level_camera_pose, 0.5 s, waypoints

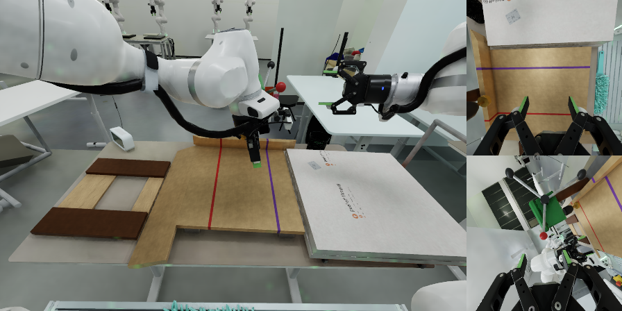R 262 195 579, -92 14 36, -1 92 -39, 82. L 81 383 477, 25 97 -1, -3 0 -100, 82. Camera 576, 2 62 79, 100 -3 0
R565549395408514536499592461082 L520596369525597499497500400082

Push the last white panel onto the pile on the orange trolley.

done
